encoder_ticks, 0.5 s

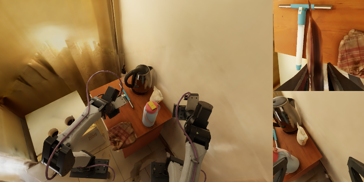R joints -18 50 59 -45 -17 -10, 273 -267 309, 82 3 -57, 2 -100 -2, 90. L joints -24 79 65 -53 -6 29, 294 116 185, 40 -6 -92, -74 -62 -28, 25. Camera -96 -27 1000, 54 1 -84, 5 -100 2
1843,2615,2714,1533,1859,1930,90,1771,2947,2782,1446,1976,2383,25

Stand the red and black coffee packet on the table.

1843,2615,2714,1533,1859,1930,90,1723,2993,2706,1586,1999,2391,0
